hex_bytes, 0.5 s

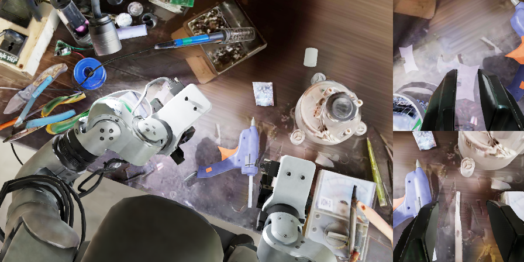R 145 928 70, 18 75 64, 96 0 -27, 44. L -18 951 155, 39 88 28, 64 -4 -77, 19. Camera 1017, 0 99 15, 100 0 0

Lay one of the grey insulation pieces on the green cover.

80080080080080080075681078D5E162A75FC43D5F
